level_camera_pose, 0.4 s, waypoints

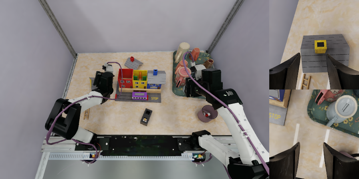R 282 651 365, -13 71 69, 98 0 17, 43. L -267 735 505, -44 32 84, 81 54 22, 46. Camera 863, -3 87 50, 100 3 0
R570663341487571569598500517043 L433684376456532584581554522046

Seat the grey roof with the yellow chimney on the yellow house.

R570663341487571569598500517042 L432686381456529585583550526050
